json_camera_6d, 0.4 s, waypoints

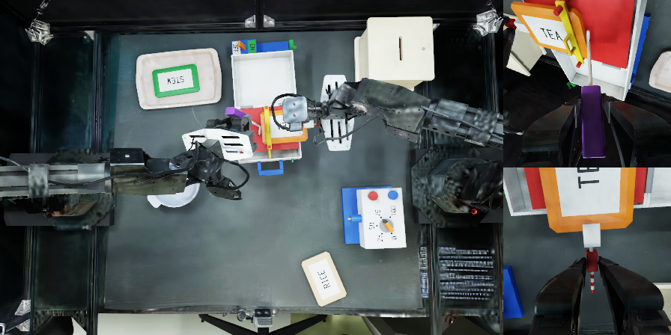R 160 -101 757, -13 7 99, -4 -100 6, 10. L -21 -101 694, 46 -49 74, -87 -5 50, 20. Camera 871, -2 -7 -100
{"right": {"position": [0.160, -0.101, 0.757], "rotation": [-0.991, 0.035, -0.130, -0.043, -0.997, 0.062], "gripper": 0.010}, "left": {"position": [-0.021, -0.101, 0.694], "rotation": [0.208, 0.869, 0.449, -0.865, -0.051, 0.499], "gripper": 0.020}}

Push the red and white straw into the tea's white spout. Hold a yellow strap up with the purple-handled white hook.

{"right": {"position": [0.156, -0.098, 0.755], "rotation": [-0.989, 0.044, -0.143, -0.054, -0.997, 0.061], "gripper": 0.038}, "left": {"position": [-0.020, -0.099, 0.694], "rotation": [0.207, 0.870, 0.447, -0.862, -0.053, 0.504], "gripper": 0.000}}
